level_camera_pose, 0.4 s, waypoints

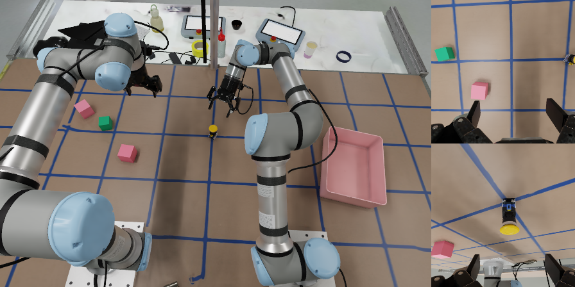R 23 955 675, -36 67 -65, 87 0 -49, 89. L -257 739 603, -5 99 9, 100 6 -4, 88. Camera 1095, 1 88 48, 100 -1 0
R506739419464567435587500451089 L436685401495599509600506496088

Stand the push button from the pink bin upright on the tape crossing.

R506739418464567435587500451089
